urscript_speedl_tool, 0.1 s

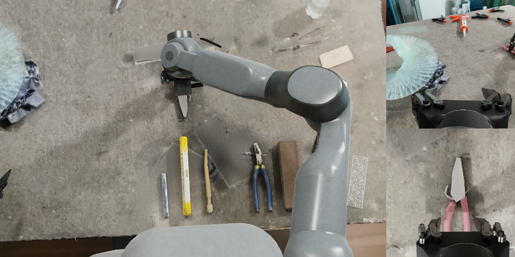R -37 1295 444, -2 99 16, -99 0 -15, 66. L -483 1095 159, 28 59 76, 94 0 -35, 89. Camera 1311, 0 97 22, 100 0 0

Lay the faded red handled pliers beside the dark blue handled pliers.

speedl(in_tool([-0.004, 0.000, -0.001, 0.00, 0.00, 0.00]), a=5) # right
rq_move(182) # right
speedl(in_tool([0.000, 0.000, 0.000, 0.00, 0.00, 0.00]), a=5) # left
rq_move(0) # left
